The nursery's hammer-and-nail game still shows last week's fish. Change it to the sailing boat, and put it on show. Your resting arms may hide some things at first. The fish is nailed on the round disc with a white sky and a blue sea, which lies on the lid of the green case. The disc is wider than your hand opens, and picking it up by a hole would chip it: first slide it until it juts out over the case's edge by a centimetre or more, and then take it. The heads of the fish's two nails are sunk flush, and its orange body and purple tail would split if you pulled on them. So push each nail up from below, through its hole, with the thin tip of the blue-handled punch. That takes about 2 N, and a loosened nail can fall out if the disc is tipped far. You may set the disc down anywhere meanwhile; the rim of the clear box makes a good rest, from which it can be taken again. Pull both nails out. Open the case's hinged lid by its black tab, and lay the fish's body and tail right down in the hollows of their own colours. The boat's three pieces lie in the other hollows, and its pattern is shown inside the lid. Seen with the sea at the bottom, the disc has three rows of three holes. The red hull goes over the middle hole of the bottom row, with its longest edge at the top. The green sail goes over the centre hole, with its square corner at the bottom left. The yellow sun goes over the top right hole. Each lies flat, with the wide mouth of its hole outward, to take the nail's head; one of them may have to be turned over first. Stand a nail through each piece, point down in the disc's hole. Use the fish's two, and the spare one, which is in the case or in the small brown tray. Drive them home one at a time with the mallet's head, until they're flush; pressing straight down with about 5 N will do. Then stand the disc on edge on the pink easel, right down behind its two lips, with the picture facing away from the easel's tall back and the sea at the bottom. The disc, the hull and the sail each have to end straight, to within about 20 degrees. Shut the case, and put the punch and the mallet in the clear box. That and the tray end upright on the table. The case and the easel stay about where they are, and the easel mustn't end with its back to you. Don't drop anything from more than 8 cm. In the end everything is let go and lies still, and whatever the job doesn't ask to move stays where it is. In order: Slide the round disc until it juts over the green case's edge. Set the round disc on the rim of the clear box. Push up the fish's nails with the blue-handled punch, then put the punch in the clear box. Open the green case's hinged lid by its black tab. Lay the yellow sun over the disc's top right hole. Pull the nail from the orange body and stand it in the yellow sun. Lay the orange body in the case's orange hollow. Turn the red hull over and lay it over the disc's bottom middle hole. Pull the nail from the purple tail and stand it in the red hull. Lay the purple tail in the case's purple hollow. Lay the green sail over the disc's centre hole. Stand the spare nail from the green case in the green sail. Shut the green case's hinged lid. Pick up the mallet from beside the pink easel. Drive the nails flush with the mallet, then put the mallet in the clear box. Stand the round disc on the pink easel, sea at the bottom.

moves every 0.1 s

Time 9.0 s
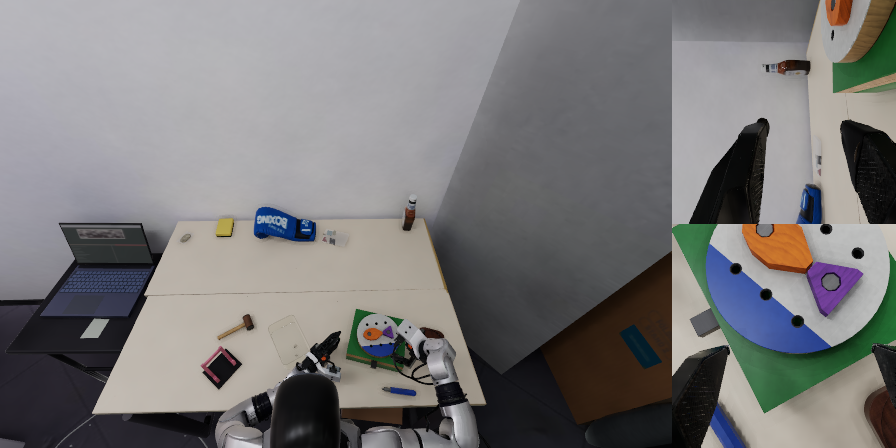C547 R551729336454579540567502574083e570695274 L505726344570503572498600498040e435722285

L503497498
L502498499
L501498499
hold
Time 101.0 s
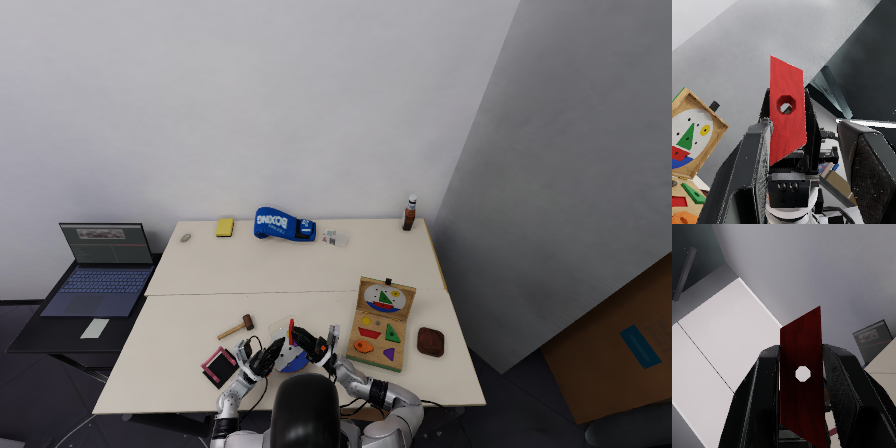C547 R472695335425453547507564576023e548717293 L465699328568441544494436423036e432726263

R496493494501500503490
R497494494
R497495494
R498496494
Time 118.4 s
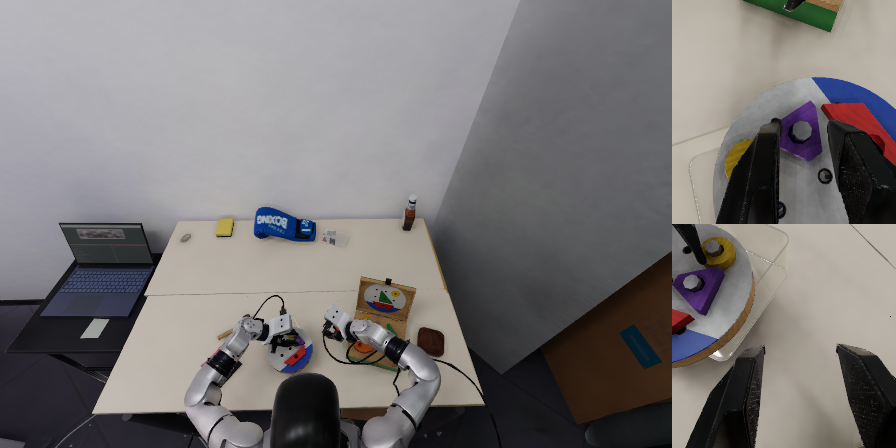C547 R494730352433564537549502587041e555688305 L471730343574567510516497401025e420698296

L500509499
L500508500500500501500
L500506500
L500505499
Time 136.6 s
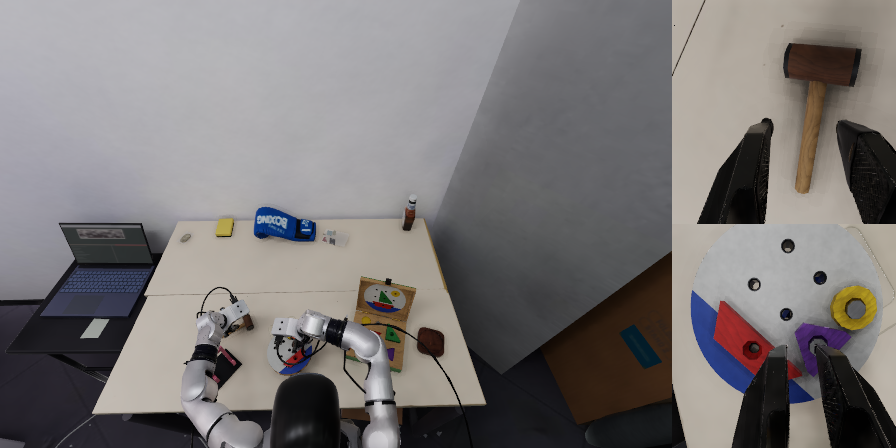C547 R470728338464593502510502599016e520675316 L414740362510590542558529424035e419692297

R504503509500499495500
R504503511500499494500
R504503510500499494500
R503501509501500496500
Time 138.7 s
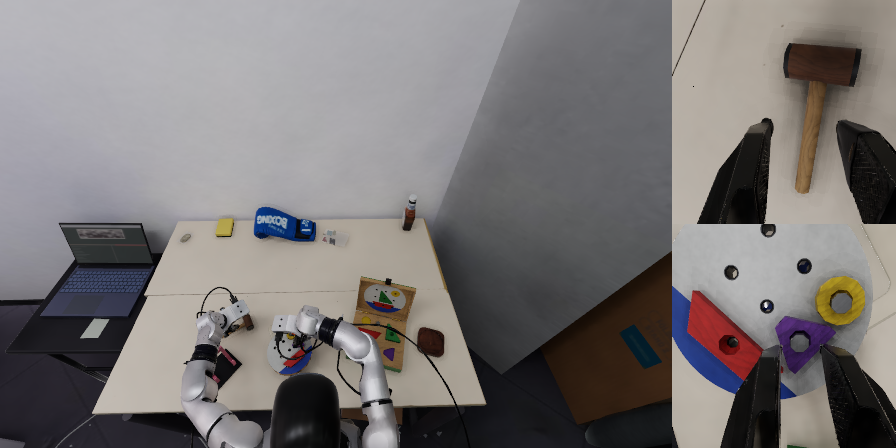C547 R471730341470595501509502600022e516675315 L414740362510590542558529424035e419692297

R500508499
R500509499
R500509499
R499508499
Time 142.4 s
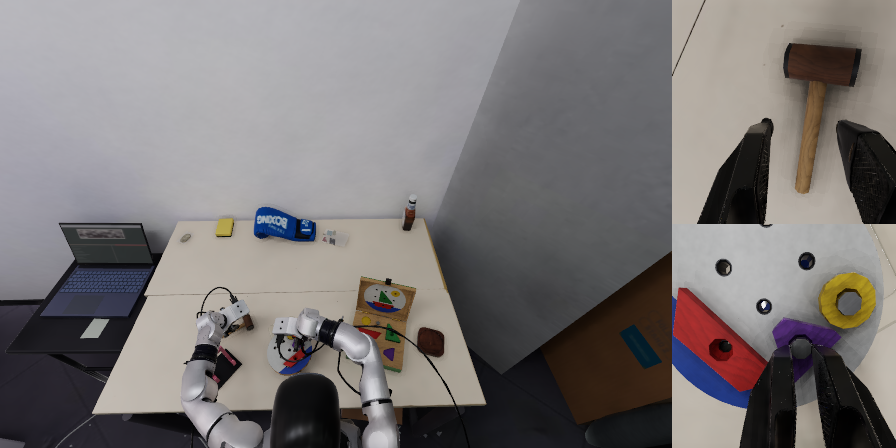C547 R471734341471596501508501600011e516677315 L414740362510590542558529424035e419692297

R500500500501500501490
R500500501500500501490
R499500501500500501490
hold
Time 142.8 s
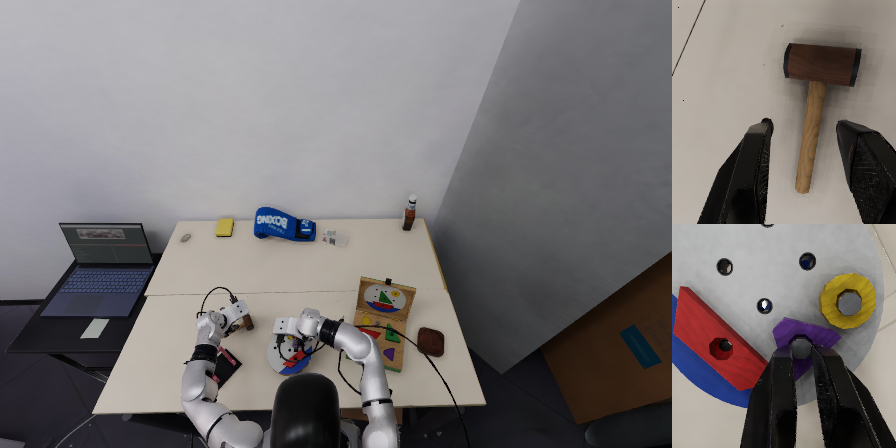C547 R471734341470595501508502600011e516677316 L414740362510590542558529424035e419692297

hold
hold
hold
hold
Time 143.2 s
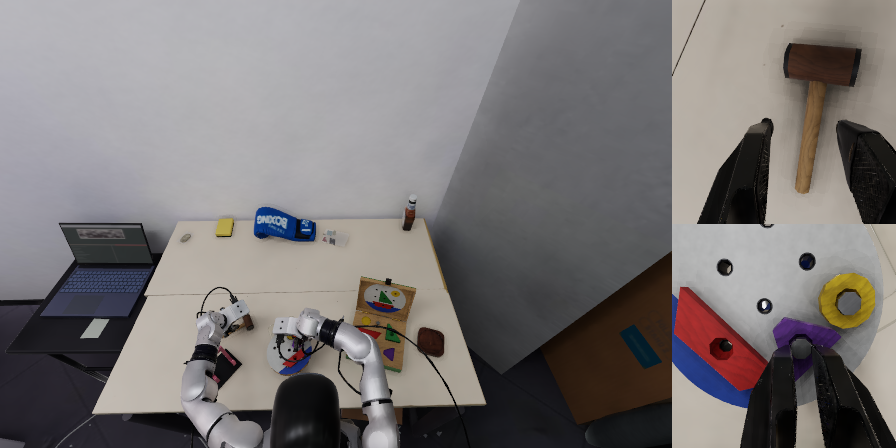C547 R471734341470595501508502600011e516677316 L414740362510590542558529424035e419692297

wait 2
R500499500
R500498500
R500497500
R500496501
R500496500
R500496500
R501496500
R501496500
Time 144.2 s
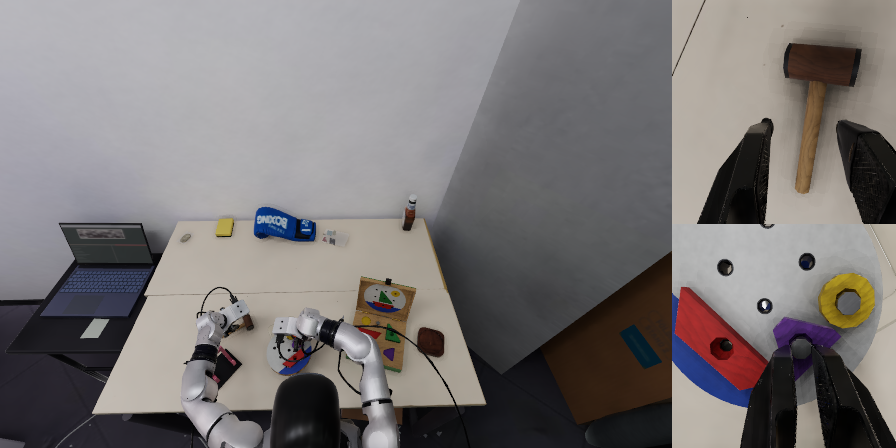C547 R471733341470595501508502600011e516677316 L414740362510590542558529424035e419692297

R501496501
R501497501
hold
hold
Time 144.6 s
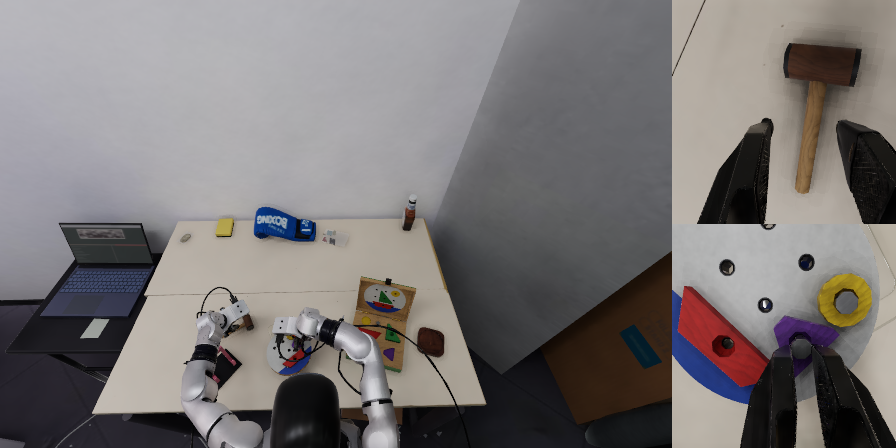C547 R471732341470595501507502600011e516676315 L414740362510590542558529424035e419692297

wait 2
R500498501
R500495502501501500490
R500493502
R501491502
R500490501
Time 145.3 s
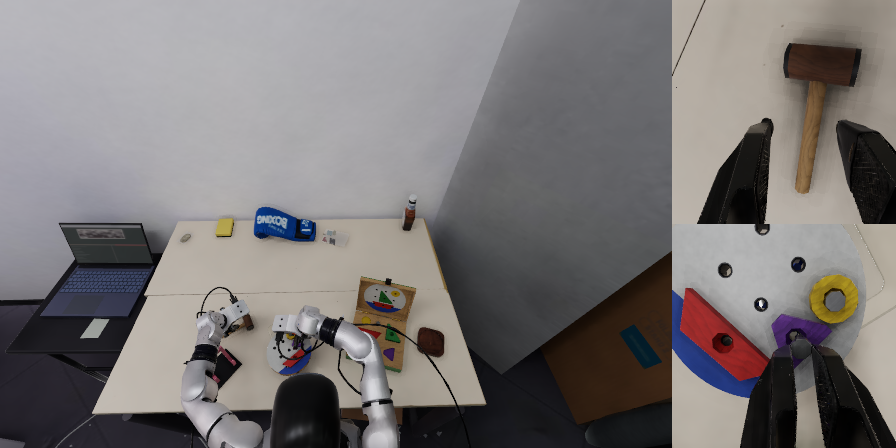C547 R471729342470595503509500600011e516675315 L414740362510590542558529424035e419692297

R500490499
R499493497
R500496497498500500490
R500499497
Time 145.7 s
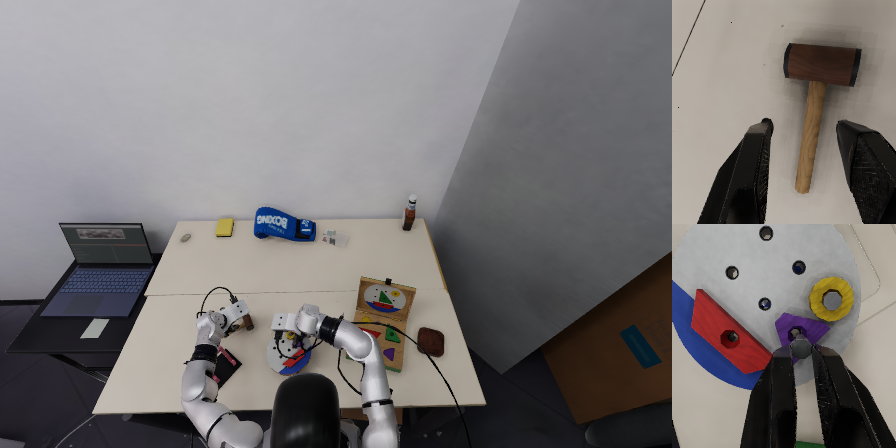C547 R471727341470595502508501600011e516673315 L414740362510590542558529424035e419692297

hold
hold
hold
R500496500
R499492500501500500490
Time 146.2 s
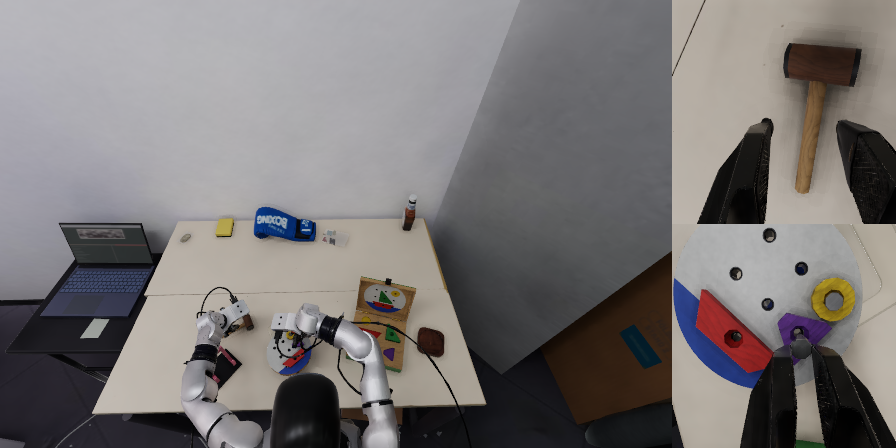C547 R471726341470595502508501600011e516672315 L414740362510590542558529424035e419692297

R499489492500501500490
R500489483499503500490
R498493476498503500490
R496497475
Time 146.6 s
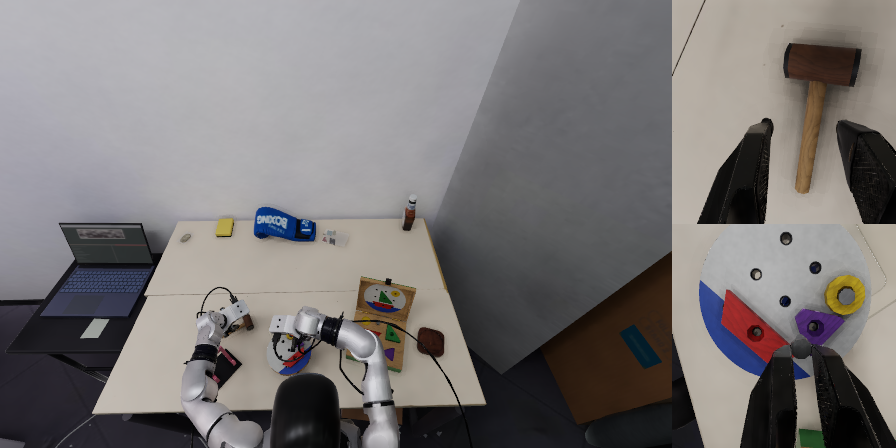C547 R471723337470595503511501599011e518671315 L414740362510590542558529424035e419692297

R495499477499501501490
R497501481499502501490
R498503486
R499506490499501500490
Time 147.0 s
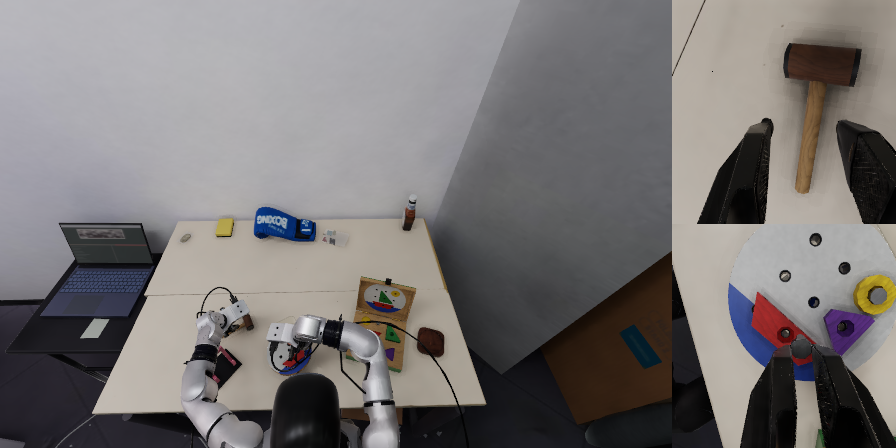C547 R470723331470595503514501599011e519672315 L414740362510590542558529424035e419692297

R500507492499501499490
R500508492e501500500
R500508492499501500490e501499500
R499507495
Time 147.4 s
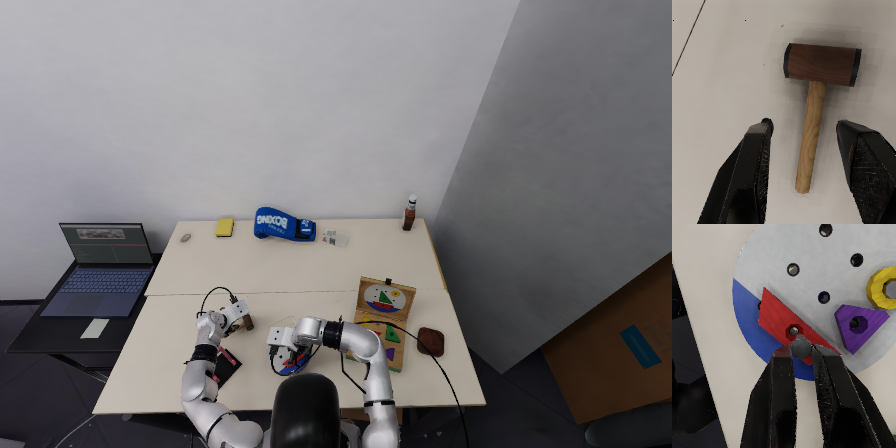C547 R470725330471596504515501599011e519673315 L414740362510590542558529424035e419692297

R498506498
R498504500
R498503499
R499502498
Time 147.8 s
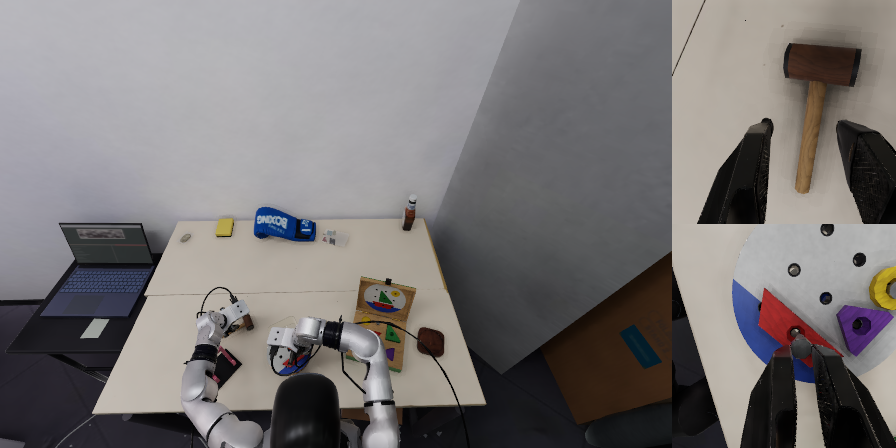C547 R470726329471596504516501599011e519673315 L414740362510590542558529424035e419692297

R499502498
R499502498
R499502498
R499501498
R499501499
hold
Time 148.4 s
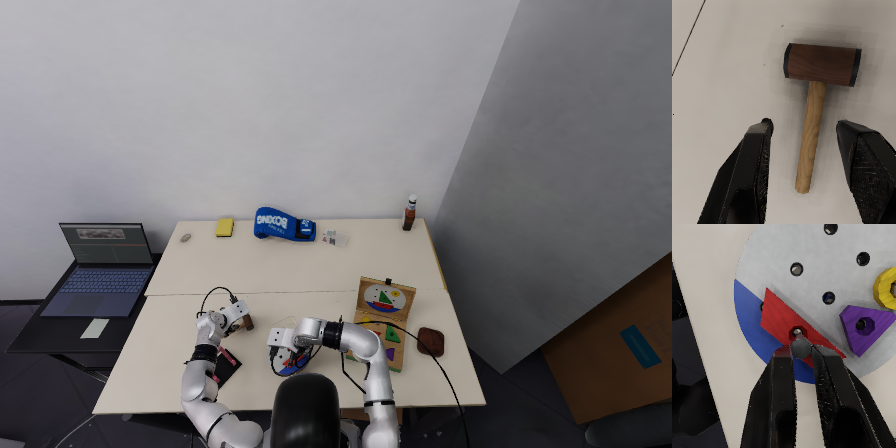C547 R470726329471596503516502599011e519673315 L414740362510590542558529424035e419692297

hold
hold
R500502499
R501504499
R501506499
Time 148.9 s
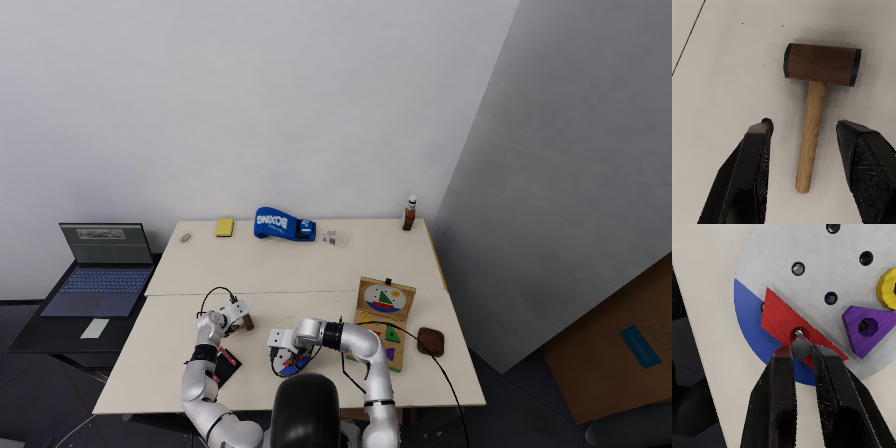C547 R470727329471596503515502599011e519674316 L414740362510590542558529424035e419692297

R501506500
R501506501
R501506501
R501507501
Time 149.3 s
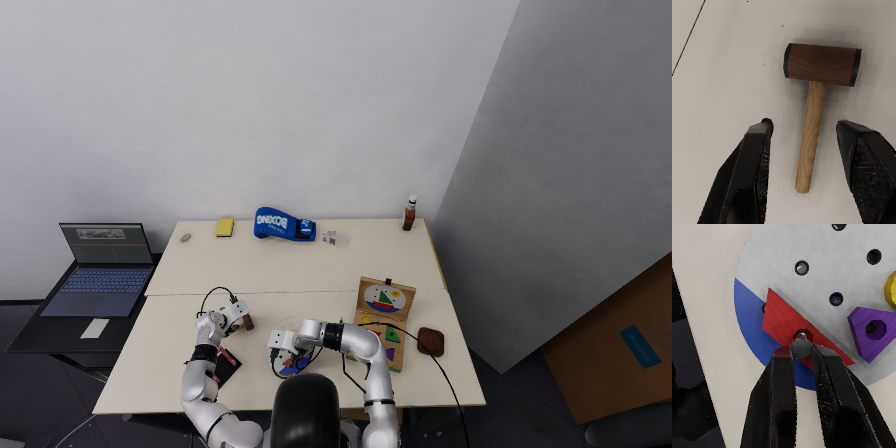C547 R470729329470595502515503599011e519675316 L414740362510590542558529424035e419692297

R501507500
R501506501
R501506501
R501506501
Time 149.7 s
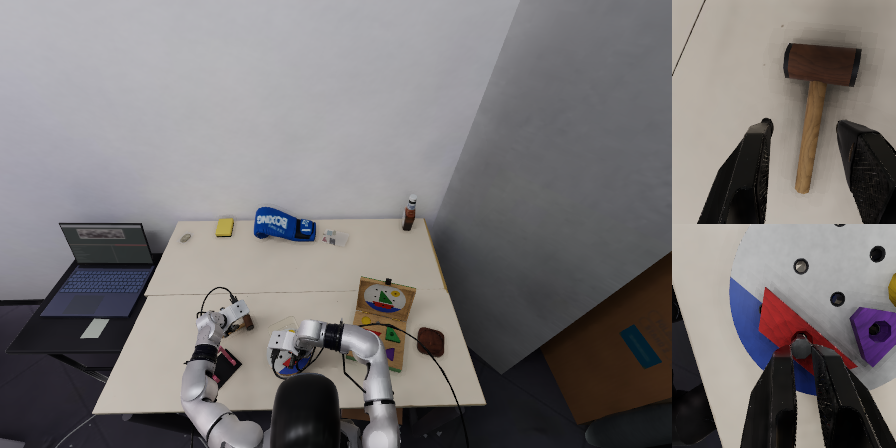C547 R470731329470595503516502599011e520676316 L414740362510590542558529424035e419692297

R501507501
R500506500
R500504501
R500502501
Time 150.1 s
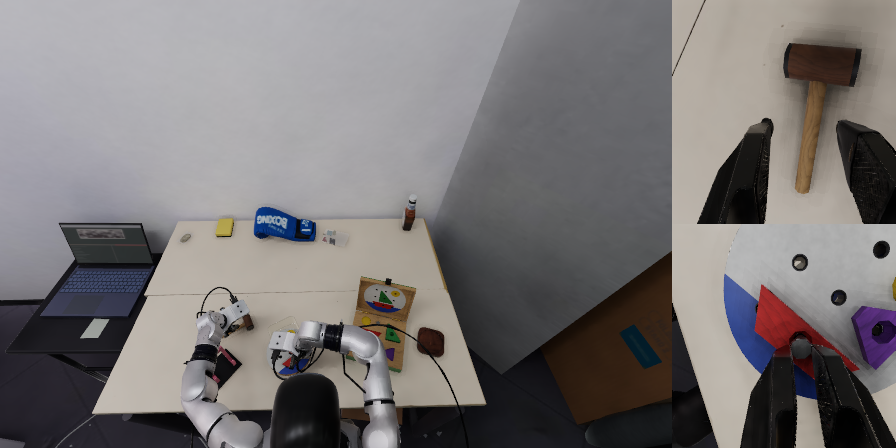C547 R470733329470595503516502599011e520677316 L414740362510590542558529424035e419692297

R500502501
hold
hold
R499500501501500500514
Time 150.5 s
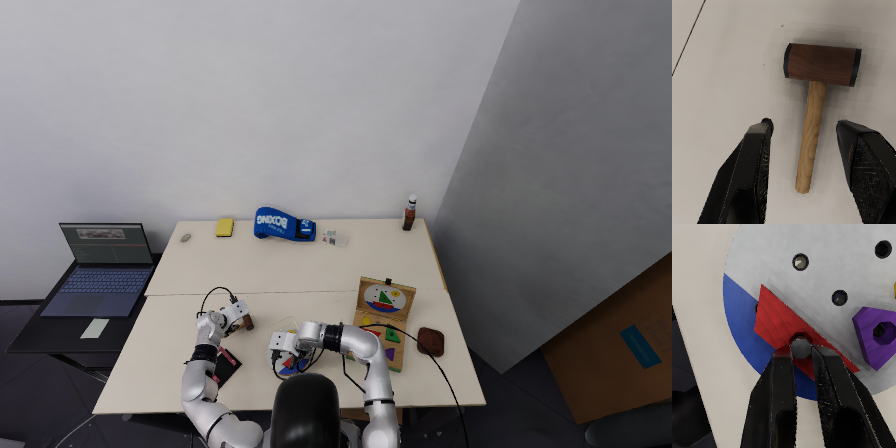C547 R470733329470595503515502599012e519677316 L414740362510590542558529424035e419692297

R499500500501500500513
R500500500500501500511
hold
hold
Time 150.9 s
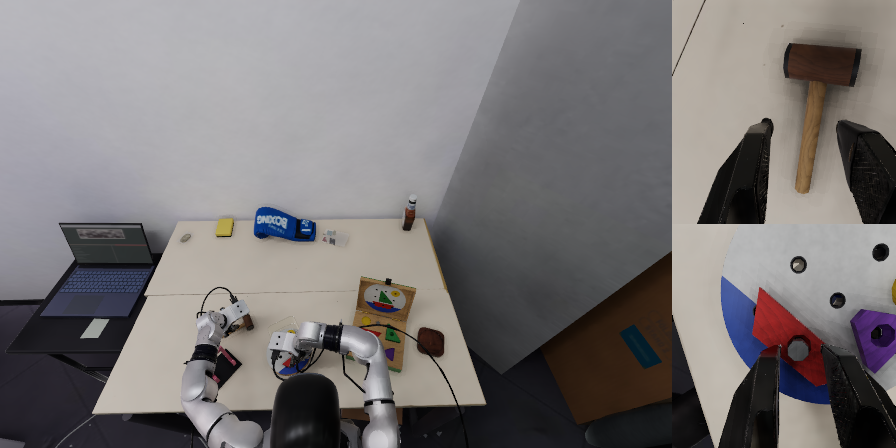C547 R470733329470595504516501599023e519678316 L414740362510590542558529424035e419692297

hold
hold
hold
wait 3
R500496502501500501500
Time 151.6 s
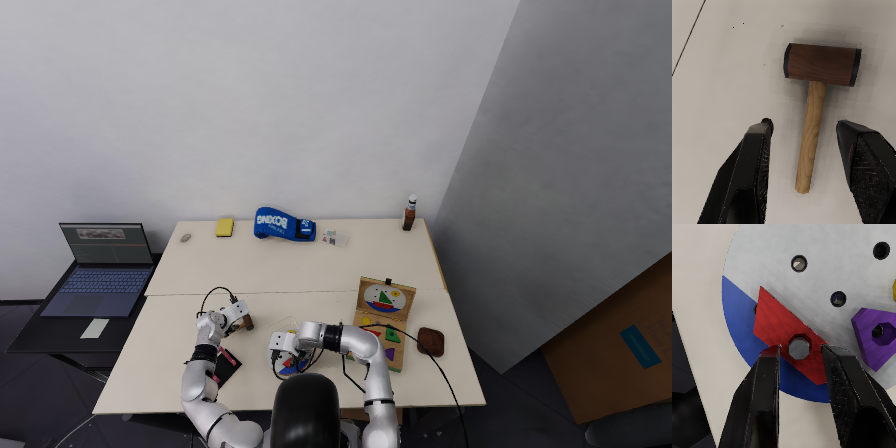C547 R470733329470595504516501599023e519677316 L414740362510590542558529424035e419692297

R500493504
R499487502
R498483499
R499482503501501503500
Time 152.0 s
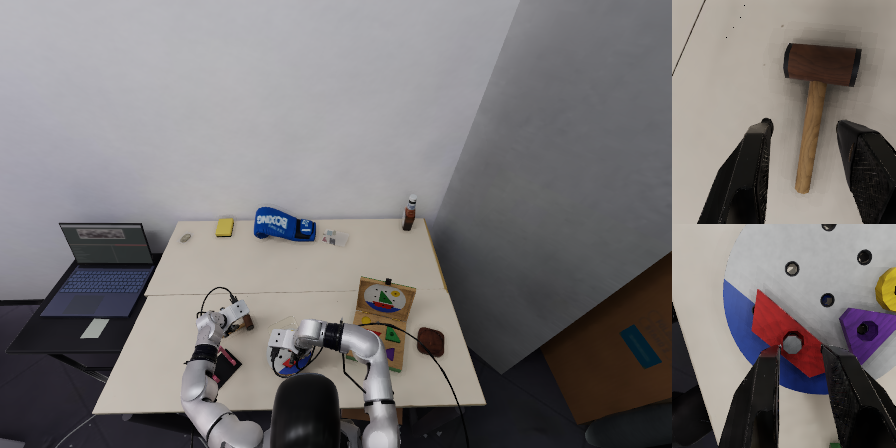C547 R470729330469595505517501599023e520676316 L414740362510590542558529424035e419692297

R499483506501503506500
R497487513503507511508
R493490517505509514508
R493495518506511516510
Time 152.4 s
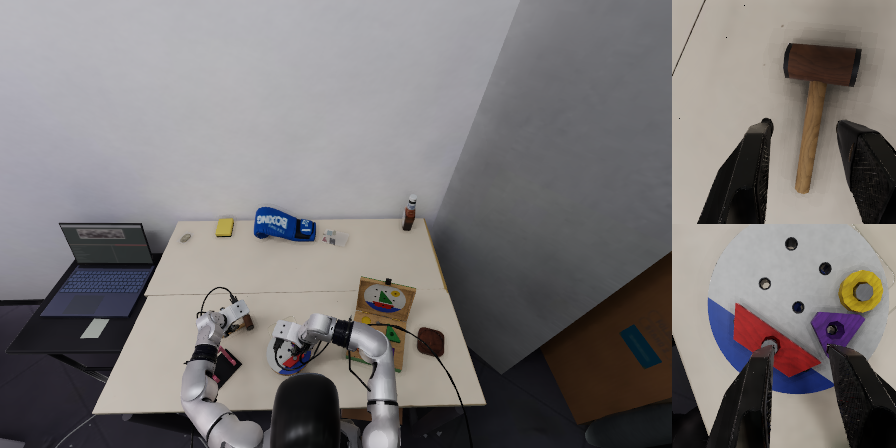C547 R470726335459591511527500596032e525677316 L414740362510590542558529424035e419692297

R493496519508512516507
R493497516508513516509
R492496514509514516506
R492496510508515515507e513531497
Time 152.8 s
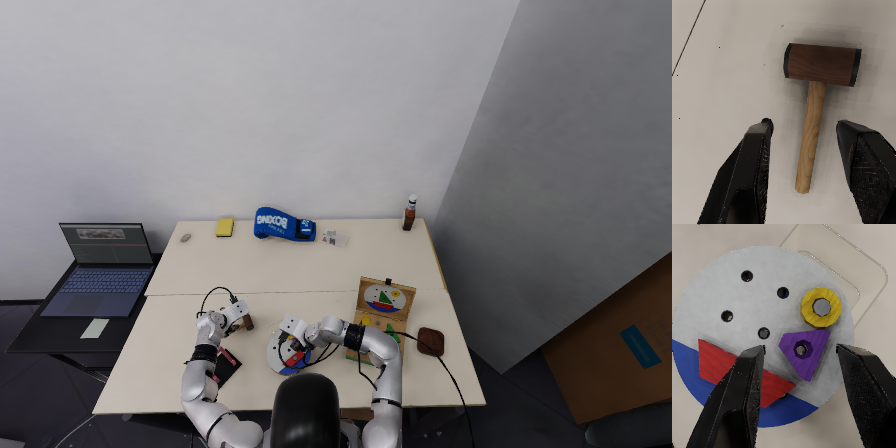C547 R470727341448581527543498590042e532684316 L414740362510590542558529424035e419692297

R492495507508515514500e509533495
R492493504508515513500
R493491502508516513500
R494494497506517511500
